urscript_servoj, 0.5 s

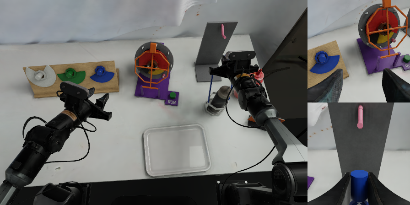R joints 5 87 -52 -4 -6 4, 452 -280 241, 91 5 -41, 5 -100 -1, 18. L joints -22 59 -43 -12 20 12, 298 166 278, 78 -36 -51, -42 -91 0, 45. Camera -5 -8 871, 42 0 -91, -2 -100 -1
servoj([0.0802, 1.5197, -0.8996, -0.0685, -0.1035, 0.0612]) # right
rq_move(209) # right
servoj([-0.3821, 1.0282, -0.7484, -0.2065, 0.3508, 0.2042]) # left
rq_move(139) # left

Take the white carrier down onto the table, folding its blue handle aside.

servoj([0.0835, 1.5903, -1.0171, -0.0405, 0.0430, 0.0365]) # right
rq_move(248) # right
rq_move(137) # left
